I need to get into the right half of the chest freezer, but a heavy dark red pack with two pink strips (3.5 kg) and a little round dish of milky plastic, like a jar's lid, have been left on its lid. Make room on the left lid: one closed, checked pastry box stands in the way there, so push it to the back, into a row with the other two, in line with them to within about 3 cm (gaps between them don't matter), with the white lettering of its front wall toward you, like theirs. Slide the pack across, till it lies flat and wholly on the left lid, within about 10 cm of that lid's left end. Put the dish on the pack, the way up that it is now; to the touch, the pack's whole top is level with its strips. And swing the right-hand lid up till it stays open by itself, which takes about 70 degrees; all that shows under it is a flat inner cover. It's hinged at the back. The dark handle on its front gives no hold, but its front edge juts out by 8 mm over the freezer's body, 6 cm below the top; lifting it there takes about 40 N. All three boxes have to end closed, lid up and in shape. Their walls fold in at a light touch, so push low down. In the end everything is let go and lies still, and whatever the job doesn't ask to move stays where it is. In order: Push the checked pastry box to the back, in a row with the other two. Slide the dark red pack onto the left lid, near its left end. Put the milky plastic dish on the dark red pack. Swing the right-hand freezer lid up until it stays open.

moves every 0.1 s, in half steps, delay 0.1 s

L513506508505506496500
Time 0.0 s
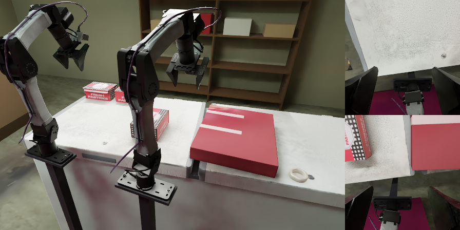C529 R513580449517590540592501461087 L384578495517589542593500462087

L529512517510514492500
L561528523516528486487
L590532525526542478487
L619544525534558471478
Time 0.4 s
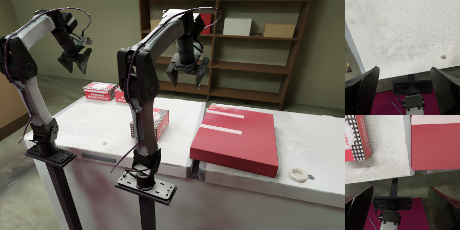C529 R513580449517590540592501461087 L388585496521589540590498457078

L640550531538568465485
L654558534542574462477
L660560538543576459485
L662558538545578459476
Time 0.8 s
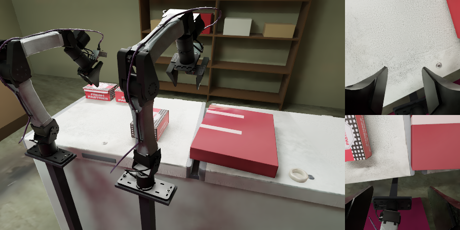C529 R513580449517590540592501461087 L406602497544583535572491431051

L664552537546578456484
L664560537541578455477
L660572532536576459486
L641566526532568463483
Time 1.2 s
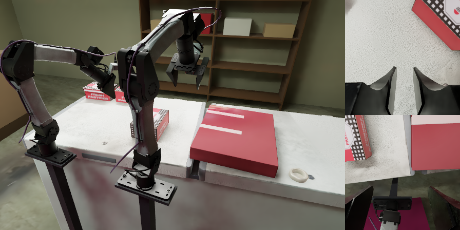C529 R513580449517590540592501461087 L427619500567570524542491409022

L624552520528562467491
L592528514522546471493
L568516507515534478500
L544498504511522483500
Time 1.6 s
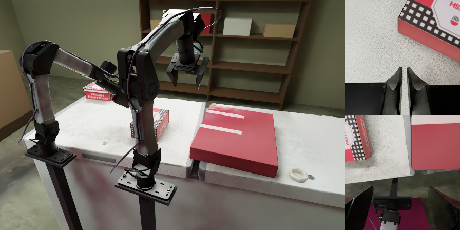C529 R513580449517590540592501461087 L442632503578562510517494402006

L530490502510516486500
L523486500507512489500
L519488500506510492500
L516490498504510492500
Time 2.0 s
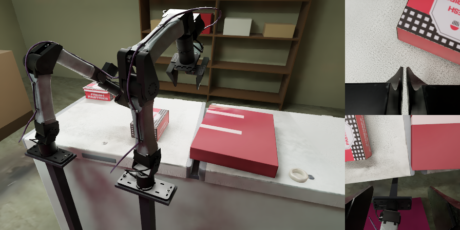C529 R513580449517590540592501461087 L444633504580559508512497401005

L516490497504510492500
L514492497502508495500
L511492500502504495500
L507492502
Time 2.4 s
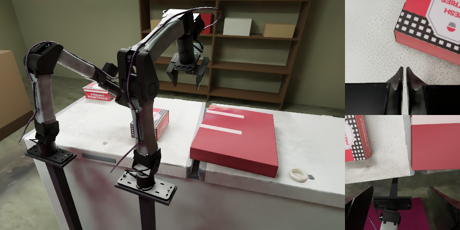C529 R513580449517590540592501461087 L446633503582557506509497400005

L504492505
L501494504
L501496504
L501496504
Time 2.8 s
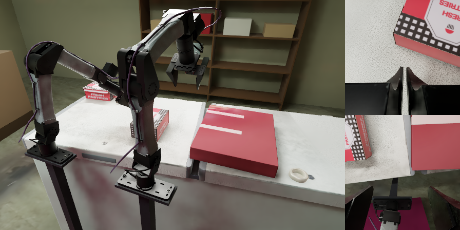C529 R513580449517590540592501461087 L446632503583556505508498400005

L501496502
L501496502
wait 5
R499502504502498499500 L504508505
R500506506506494498500 L509516507504500499500
R499516509510490499500 L515542507
R496520512516484497500 L520564503504498499500
R489520512523478494500 L523588494
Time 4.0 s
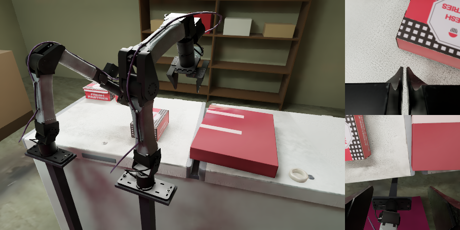C529 R513585449515591538593501462087 L449633505584554506507500400005

R488516513529474492500 L522602484497494503500
R486520515530472494500 L524590483493496505500
R488522519531470493500 L526572484496496506500
R488526521530470494500 L532550489498500505500
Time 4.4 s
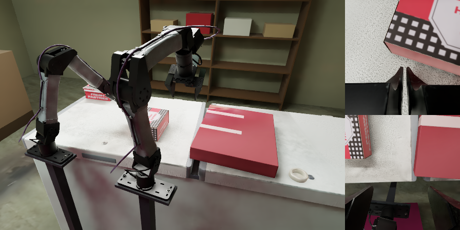C529 R511592448510589545596503471087 L454646502584555504505499400005

R488526521531470493500 L537538491498504505500
R488524521531470493500 L544528499496510506500
R487524522531468493500 L552516509497516503500
R487522522531468493500 L557514505496522506500
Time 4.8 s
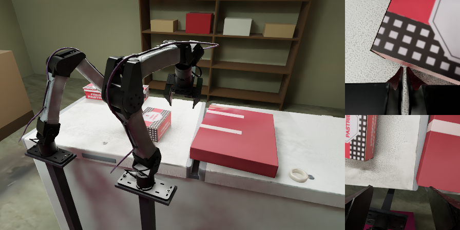C529 R508601448504585552598506482087 L462650502583555500501499400005

R487524522533468492500 L559520492494528506500
R487524522533468492500 L560528479491534510500
R485522522533468492500 L559530468489536510500
R485520524533468490500 L556532461489536512500
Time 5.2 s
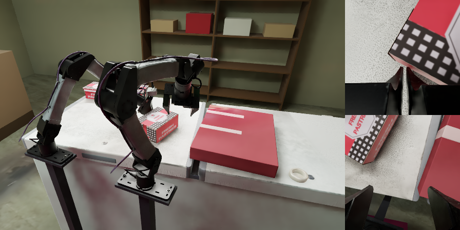C529 R506611448497580559600507495087 L476648506584554491489501401005

R485522524533468490500 L554532455489536512500
R487522522533468492500 L552532450488536513500
R487522522533468492500 L551534446488536513500
R487522522533468492500 L541534443488534513500
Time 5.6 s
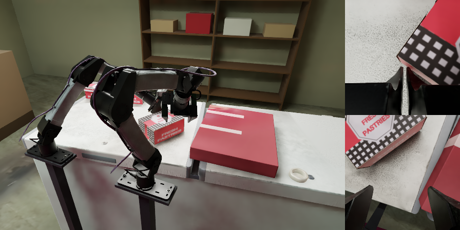C529 R504619448490575565599507507087 L490648504581554478473503404005

R484522521531468493500 L534536441488532513500
R485516518530472494500 L519536446488526513500
R487512517527474492500 L511536454488522513500
R490504514521480494500 L490532472488516513500
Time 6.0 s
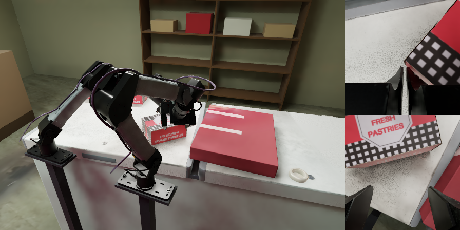C529 R501627448483570569598506519087 L500648500577554468460503409005

R491500512518484498500 L479528488488512513500
R496492512515490499500 L460512508488508513500
R495492510513492500500 L449498523486504514500
R493490509511492500500 L434474541486498514500
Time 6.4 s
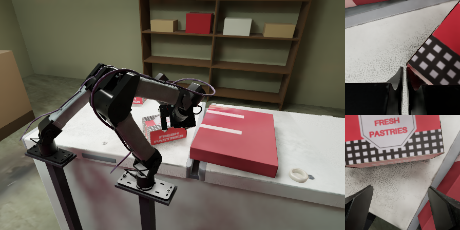C529 R501629449481567572597503523087 L502646499575555463455502411005

R492492507509494501500 L421458553486492514500
R492490507509494501500 L419454548487490511500
R492492507507494502500 L425454533487492511500
R494492506507494502500 L441462514488496508500
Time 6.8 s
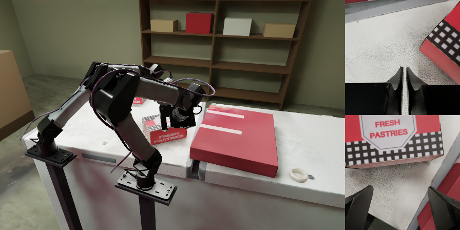C529 R501629449480566572597503525087 L495637510577555467460502409005

R497492503504496501500 L460452506493498505500
R499494503 L471466496492500503500
L473480490493502505500
L476484492492502503500
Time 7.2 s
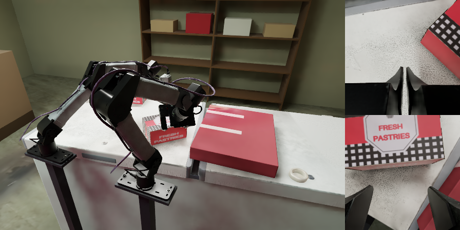C529 R500628450478564574596503527087 L491633513576556468462500408005

L477482495494502502500
L479484495
L479486495
L482490496
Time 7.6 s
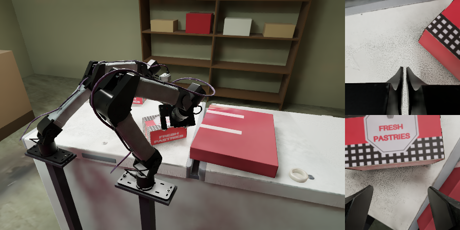C529 R500628450478564574596503527087 L491632512576556467461499408005

L486490496
L494488496
L499488496
L501488496
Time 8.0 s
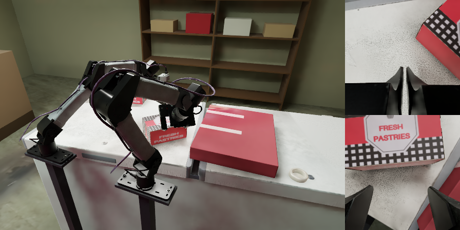C529 R500628450478564574596503527087 L488632512575556466461496408005

L501488497
L502490499
L502494499
hold
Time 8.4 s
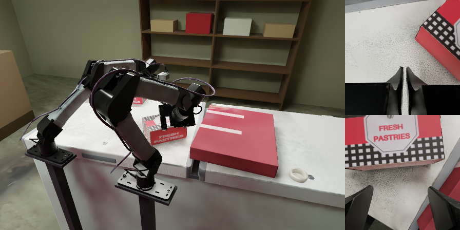C529 R500628450478564574596503527087 L488630512576556466461497408005

L502506499
L502506499
L502506499
L502506499
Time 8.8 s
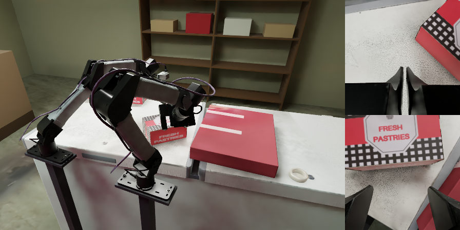C529 R500628450478564574596502527087 L488630512576556466461497408005

L500506500
L500506500
L500506500
L500506500
L500506500
L500506500
R498508501502502499500 L489500500
R496514501501504497500 L478494499
R491534503503508497500 L454478502499502503500
R486554503505510496500 L434454511
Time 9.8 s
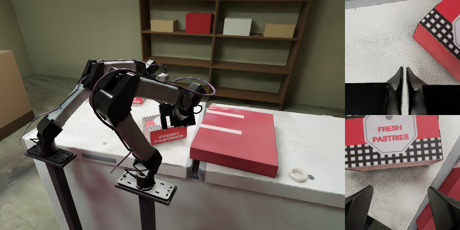C529 R500628450479564574596502527087 L487632511574557465461495408005

R480576505506510498500 L397436515507500508505
R485580512507508495500 L371432512508498516505
R490574520507506495500 L351446498512496534516
R496566529507504495500 L338470488516494550513
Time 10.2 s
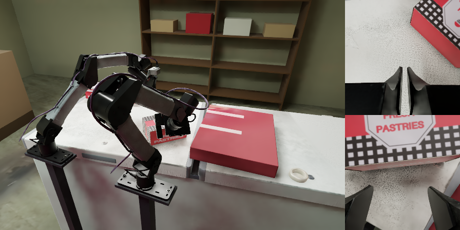C529 R495639449479564574597503525087 L473623515574559468462498408010

R496552536505504496500 L327494473520490567525
R495540540503504497500 L319508469523488577518
R491522548506506498500 L313510469525488582527
R490516550504508499500 L310506474528488584517
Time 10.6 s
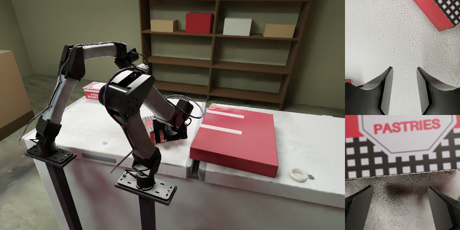C529 R493647454477565573596503527087 L450618511557579478467497406041

R485508560504514499500 L310506479526486584527
R482502570506518498500 L307506477526486584518
R484496586508524497500 L327504479523486577522
R487488600509530497500 L344502479519488570512
